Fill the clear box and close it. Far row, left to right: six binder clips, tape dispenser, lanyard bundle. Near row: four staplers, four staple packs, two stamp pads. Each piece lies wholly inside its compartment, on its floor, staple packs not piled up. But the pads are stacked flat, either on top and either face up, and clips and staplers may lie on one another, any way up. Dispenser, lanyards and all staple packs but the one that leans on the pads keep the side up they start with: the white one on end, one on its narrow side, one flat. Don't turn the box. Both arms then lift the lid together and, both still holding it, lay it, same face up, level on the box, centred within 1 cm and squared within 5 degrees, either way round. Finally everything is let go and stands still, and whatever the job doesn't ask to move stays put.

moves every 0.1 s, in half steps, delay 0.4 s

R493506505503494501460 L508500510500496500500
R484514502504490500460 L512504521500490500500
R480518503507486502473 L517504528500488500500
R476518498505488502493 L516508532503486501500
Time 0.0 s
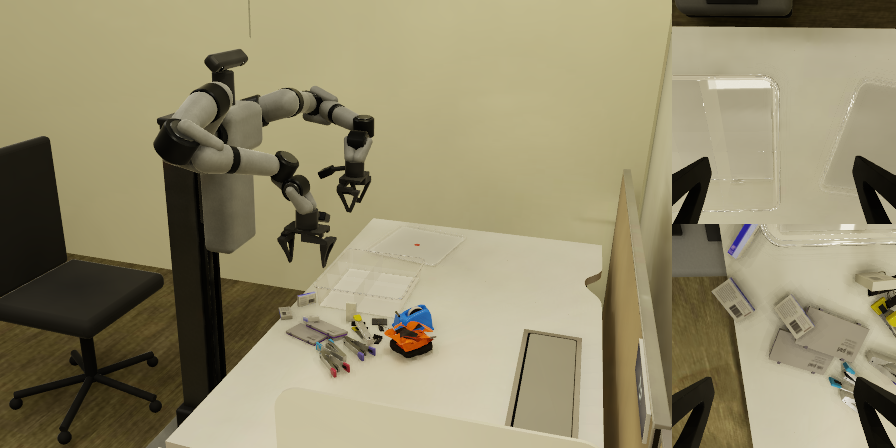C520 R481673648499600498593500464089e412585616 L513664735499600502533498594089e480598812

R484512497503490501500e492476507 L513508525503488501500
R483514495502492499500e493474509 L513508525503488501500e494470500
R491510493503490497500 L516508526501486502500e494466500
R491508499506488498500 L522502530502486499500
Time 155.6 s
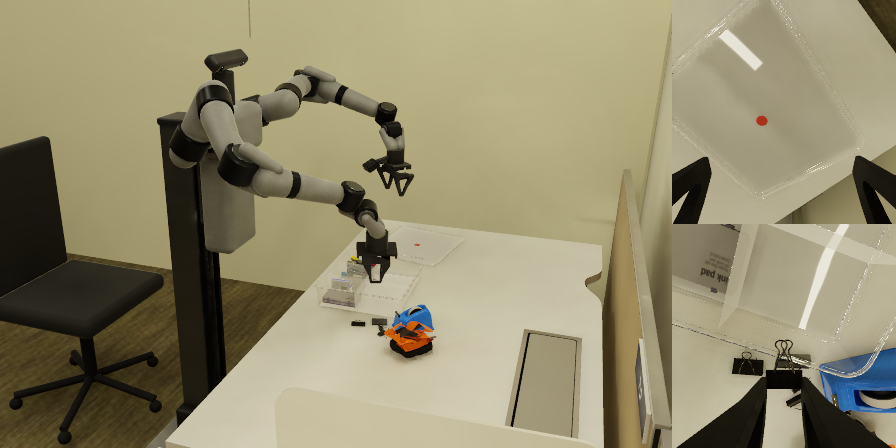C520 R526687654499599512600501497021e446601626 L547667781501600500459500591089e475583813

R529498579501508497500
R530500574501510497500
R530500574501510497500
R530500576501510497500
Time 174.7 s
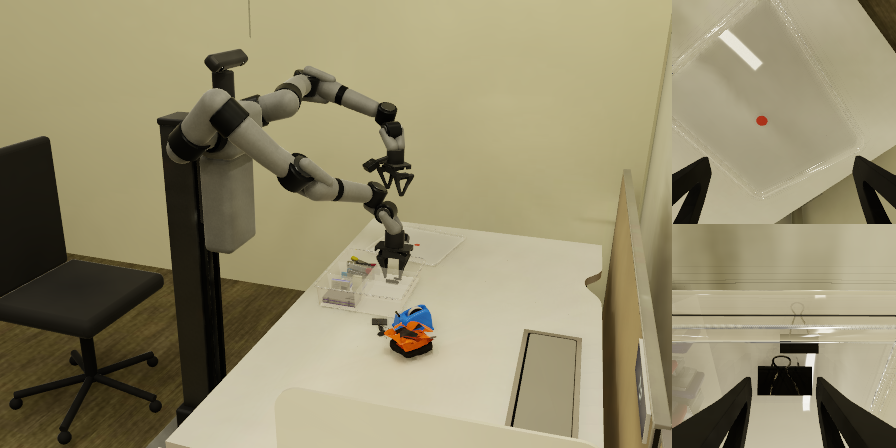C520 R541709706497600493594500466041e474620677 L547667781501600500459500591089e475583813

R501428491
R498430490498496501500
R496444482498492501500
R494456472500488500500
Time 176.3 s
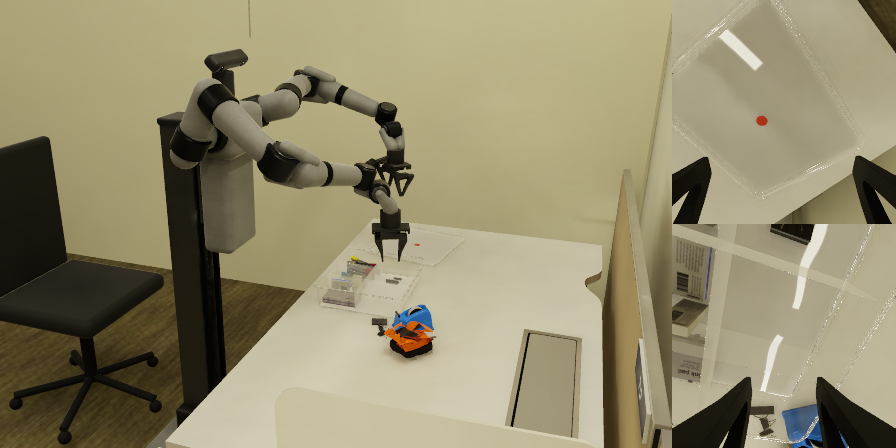C520 R537686682503600494600497498041e464604644 L547667781501600500459500591089e475583813

R490496421497478497500
R489496419497478497500
R490496416497478497500
R490498416496480495500
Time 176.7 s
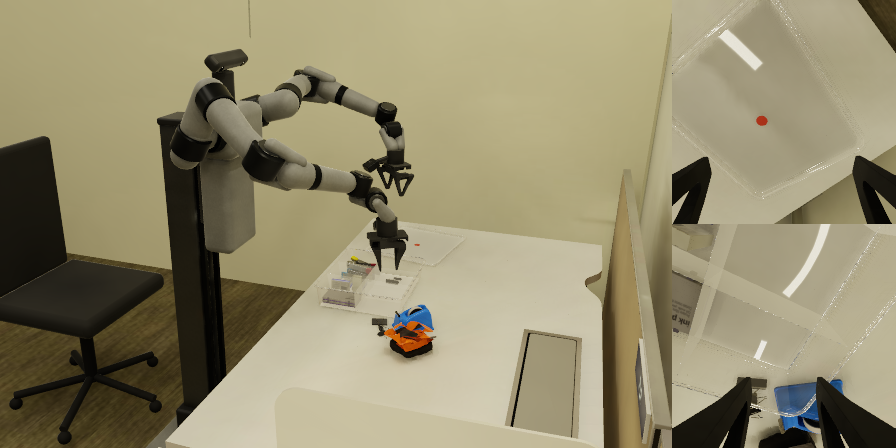C520 R534686666506600495599495515041e456600634 L547667781501600500459500591089e475583813

R492496414496482495500
R490494416497480497500
R492496420497480497500
R493498422496482495500
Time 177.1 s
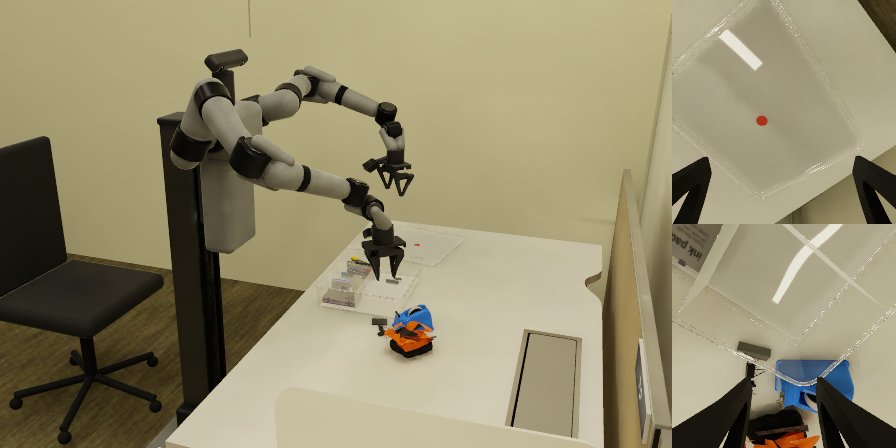C520 R531687653509600496595493532041e450597629 L547667781501600500459500591089e475583813

R497498450497490497500
R495508463497492499500
R496516465497488499500
R495514476499490498500
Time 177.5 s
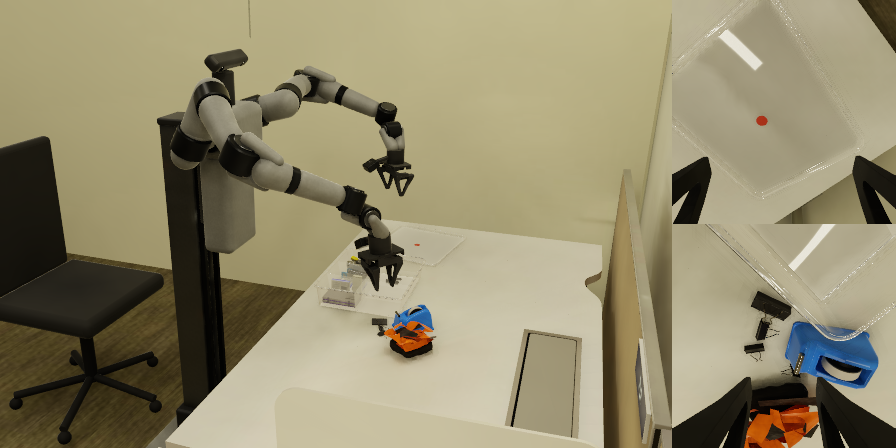C520 R530687640511599496589492544041e446595626 L547667781501600500459500591089e475583813

R498518484500494500500
R501520491499494498500
R501524491497494499500
R499520496
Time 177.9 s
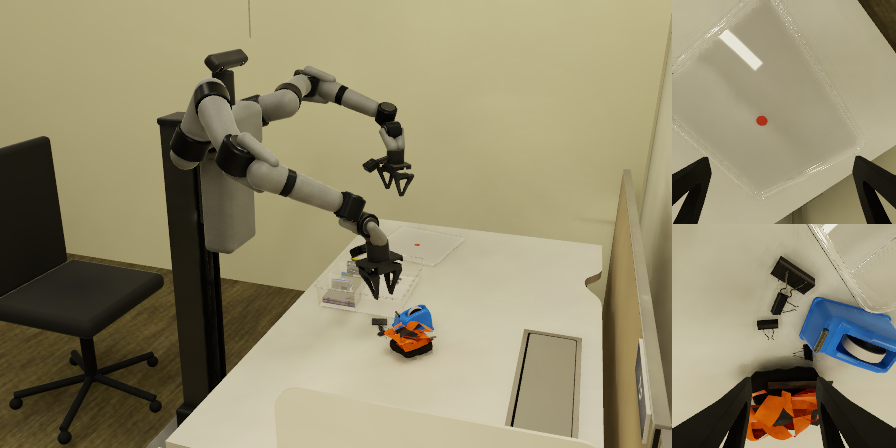C520 R529689631513599495586491550041e444596625 L547667781501600500459500591089e475583813

R500516500
R500512500
R501512497
R501512497
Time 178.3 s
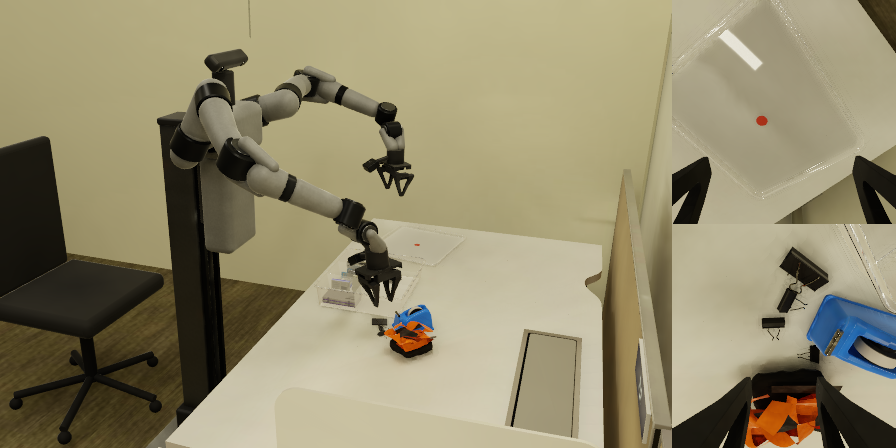C520 R529692630514599495584491553041e445598625 L547667781501600500459500591089e475583813

R502512499
R503510501
R502506499
R503502497
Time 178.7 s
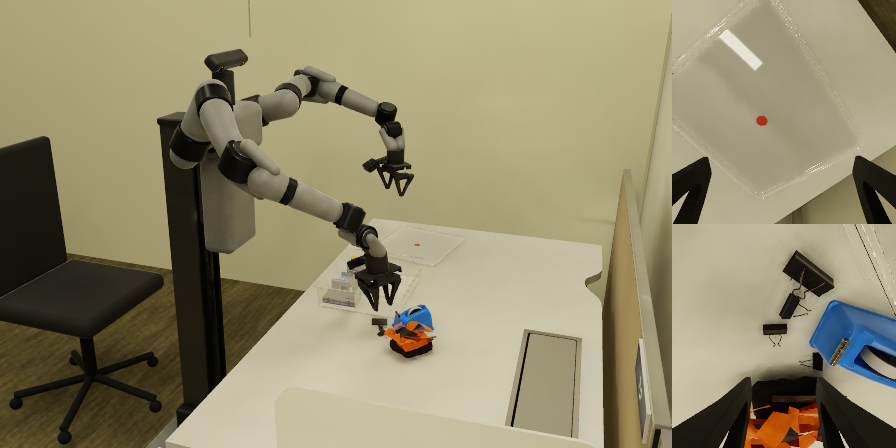C520 R528695630514599495584491554041e445599625 L547667781501600500459500591089e475583813

R503500497
hold
hold
hold
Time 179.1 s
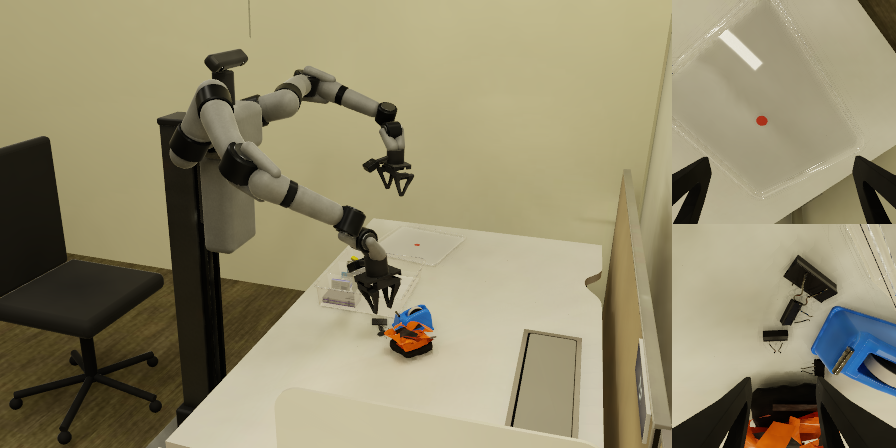C520 R528697630514599495584491554041e446600626 L547667781501600500459500591089e475583813

R499516498
R499530498
R496548500
R494554502
R497550503
R498542505
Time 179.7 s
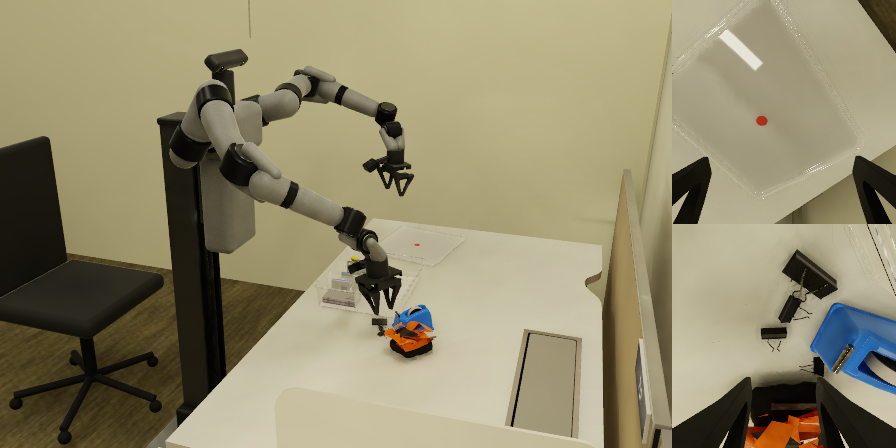C520 R529698629515599494584491554041e446602626 L547667781501600500459500591089e475583813

R500530504
R501520504
R501512502
R500506500
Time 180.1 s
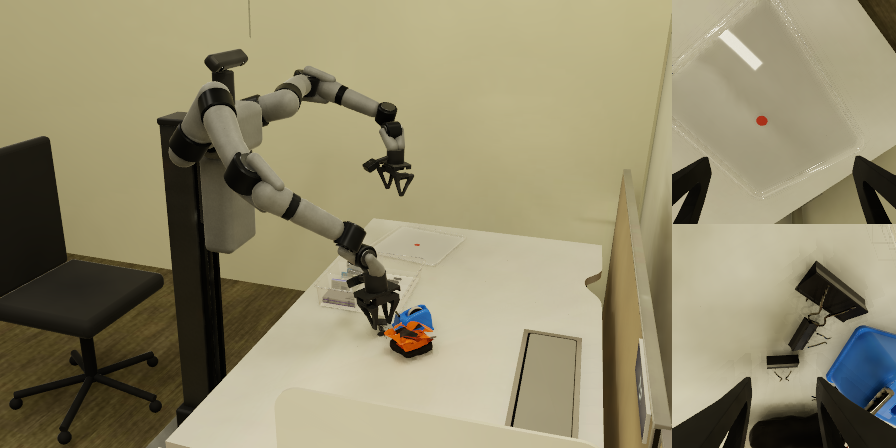C520 R528708629514599494584491554041e448607628 L547667781501600500459500591089e475583813

R500502500502498499475
R501500497500498500475
R501500497500500500486
R500500500500500500494
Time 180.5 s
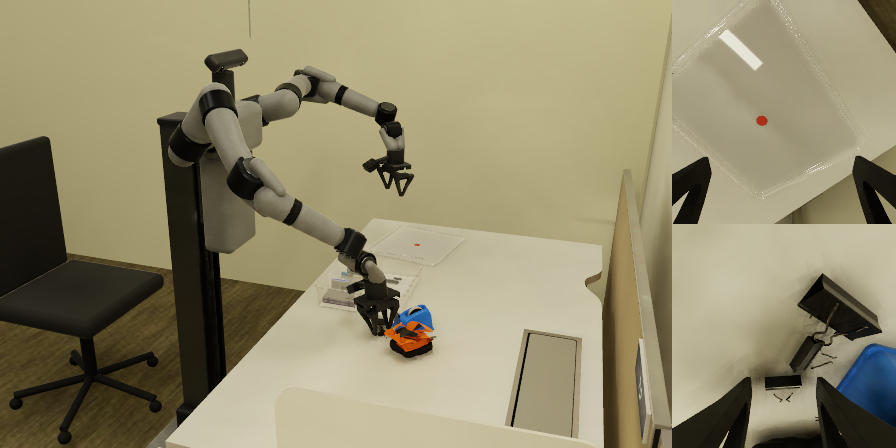C520 R528712630514599495584491554041e449610629 L547667781501600500459500591089e475583813

R499500498500500500494
R499500498500500500494
R499490498500500500504
R499480498
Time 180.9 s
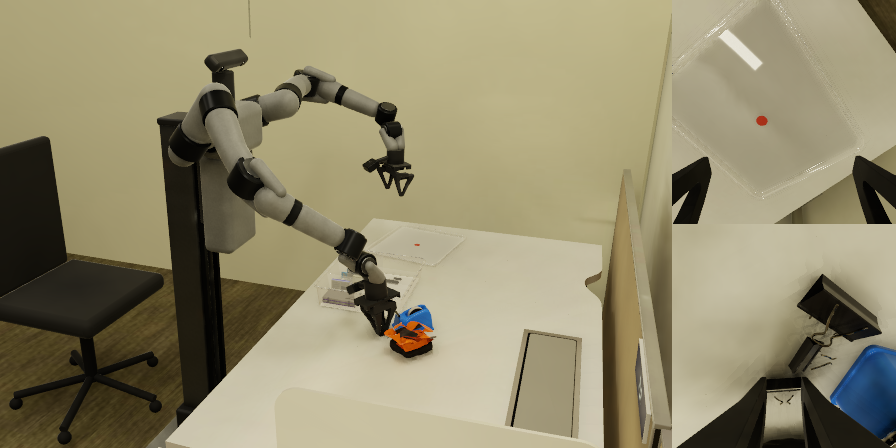C520 R528712630515599495583490555021e449609629 L547667781501600500459500591089e475583813

R500462500
R499446498
R499432496
R497424492
R499426492
R497436491
R495466493
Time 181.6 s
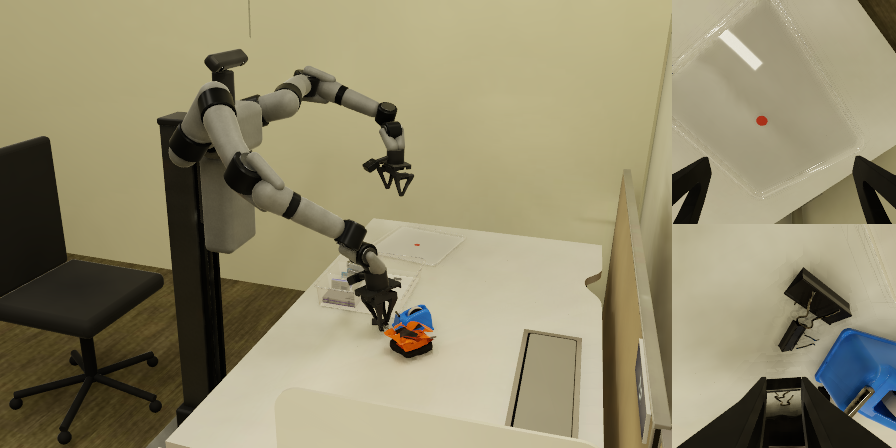C520 R529704631515599496583489555021e448605627 L547667781501600500459500591089e475583813

R494490496
R493502498
R493502498
R493502498
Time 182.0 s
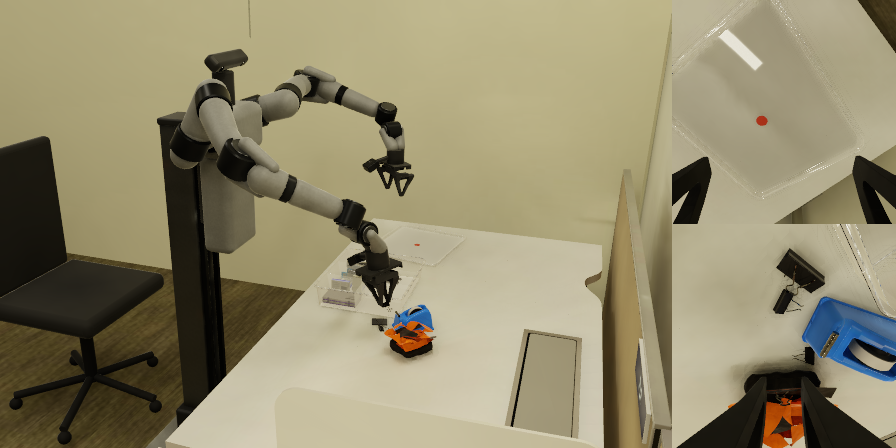C520 R529691630516599496582489556021e445598625 L547667781501600500459500591089e475583813

R494502500
R496502500
hold
hold
hold
